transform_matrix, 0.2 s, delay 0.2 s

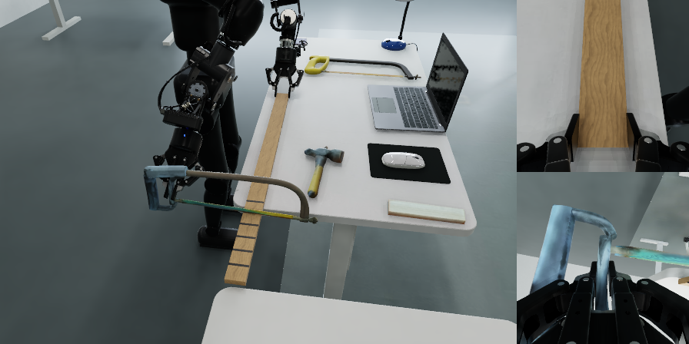R 73 -613 55, -12 -78 -61, 98 0 -19, 15. L 263 1 17, 0 -62 -79, -100 -2 1, 46. Camera 434 -1277 703, -16 76 -63, 98 19 -2
right matrix: -0.152 0.981 -0.118 0.073 0.621 0.002 -0.783 -0.613 -0.769 -0.192 -0.610 0.055; gripper: 0.015
left matrix: 0.018 -1.000 0.004 0.263 -0.788 -0.017 -0.615 0.001 0.615 0.008 -0.788 0.017; gripper: 0.046

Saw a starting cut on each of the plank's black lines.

right matrix: -0.155 0.982 -0.109 0.178 0.616 0.011 -0.787 -0.614 -0.772 -0.189 -0.607 0.052; gripper: 0.000
left gripper: 0.000
